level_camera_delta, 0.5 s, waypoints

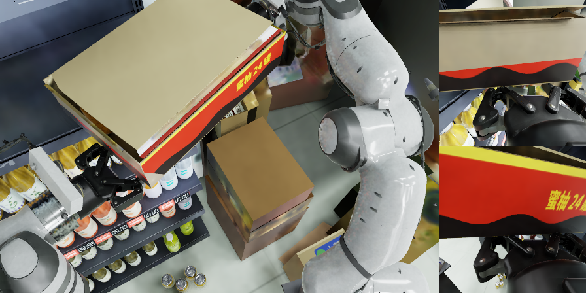R -20 641 637, -77 12 -63, -64 -3 77, 89. L -168 642 336, 70 14 70, 71 1 -71, 89. Camera 660, 0 87 49, 100 0 0

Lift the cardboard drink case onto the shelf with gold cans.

R440498524501501502499 L434498518500494501500
